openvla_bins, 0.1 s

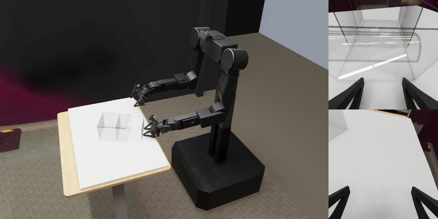R -226 -61 2107, -81 58 10, -37 -64 68, 99. L -124 145 1894, -92 28 27, 6 -59 81, 60. Base. Camera 1208, 0 -83 -56

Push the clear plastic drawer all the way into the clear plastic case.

128 128 128 128 128 128 252 118 131 130 128 128 127 152 128 128 128
